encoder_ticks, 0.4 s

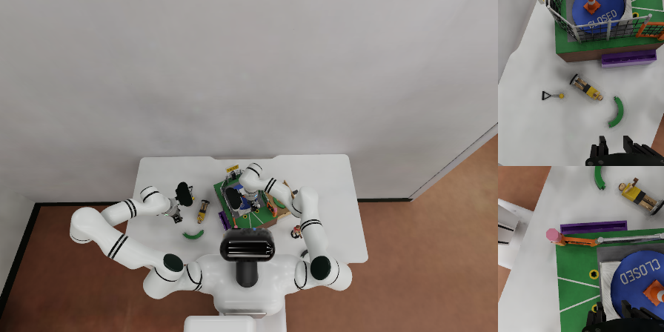R joints 82 111 -116 -52 -119 -93 125, 352 -9 173, 0 2 -100, 91 41 1, 30. L joints -54 -30 150 119 86 54 -165, 285 303 254, 18 0 -98, -92 -36 -16, 29. Camera -129 -25 1441, 48 2 -88, -1 -100 -2
2981,3308,725,1451,692,988,3469,30,1439,1707,3750,3403,3030,2665,176,29

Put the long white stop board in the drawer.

2995,3332,718,1483,685,1005,3463,30,1439,1707,3750,3402,3030,2665,176,30
